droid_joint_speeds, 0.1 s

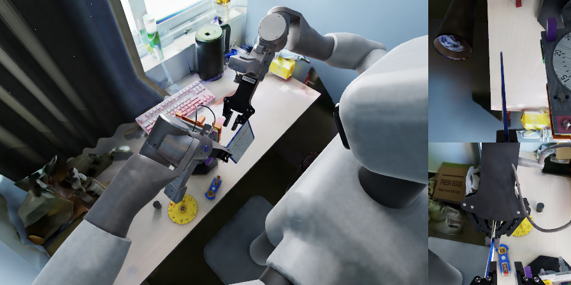R joints 71 54 -61 -111 47 39 68, 316 -28 303, -20 75 -64, 98 21 -6, 18. L joints -94 54 85 -123 104 -57 30, 287 22 256, 0 -59 -81, 99 9 -7, 4. Camera 91 256 798, 37 -36 -85, -69 -72 0

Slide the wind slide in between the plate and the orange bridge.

[0.13, -0.09, 0.09, -0.28, -0.19, 0.80, -0.03, 0.74, 0.00, 0.00, 0.00, 0.00, 0.00, 0.00, 0.00, 1.00]
